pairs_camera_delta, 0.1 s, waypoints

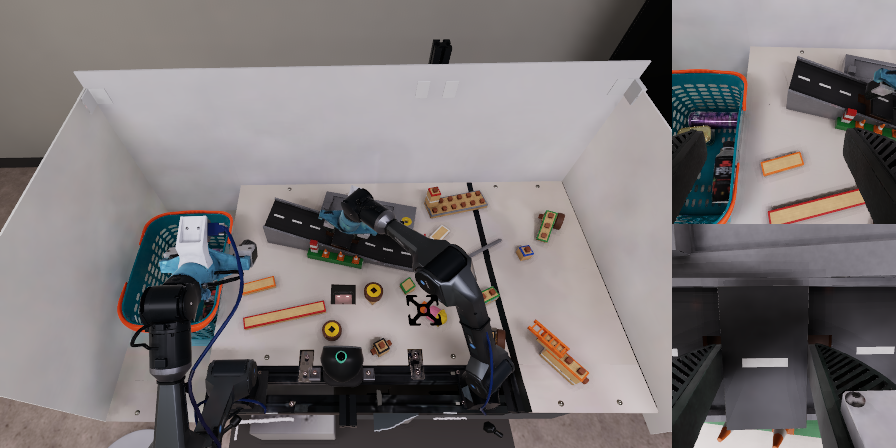R 25 24 1123, -12 28 95, 96 29 3, 56. L -240 48 794, 2 -30 95, 100 -3 -3, 94. Camera 1006, -2 -56 -83

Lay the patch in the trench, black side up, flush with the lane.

R: position x=+1 y=+1 z=+1 rotation rx=-0.3 ry=+0.9 rz=-0.1 grip=-41 | L: position x=+0 y=+0 z=+0
